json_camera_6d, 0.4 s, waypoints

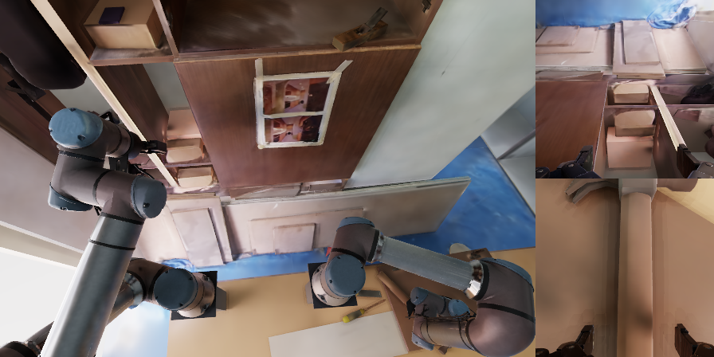R 774 680 1259, 2 50 87, -77 56 -30, 81. L -372 -84 768, -3 3 100, -100 5 -3, 87. Camera 1489, -2 -49 -87
{"right": {"position": [0.774, 0.680, 1.259], "rotation": [0.639, 0.662, -0.392, -0.769, 0.563, -0.304], "gripper": 0.081}, "left": {"position": [-0.372, -0.084, 0.768], "rotation": [0.055, 0.998, -0.029, -0.998, 0.054, -0.035], "gripper": 0.087}}

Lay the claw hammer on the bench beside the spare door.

{"right": {"position": [0.773, 0.686, 1.270], "rotation": [0.639, 0.663, -0.391, -0.769, 0.562, -0.304], "gripper": 0.039}, "left": {"position": [-0.372, -0.084, 0.768], "rotation": [0.055, 0.998, -0.029, -0.998, 0.054, -0.035], "gripper": 0.088}}
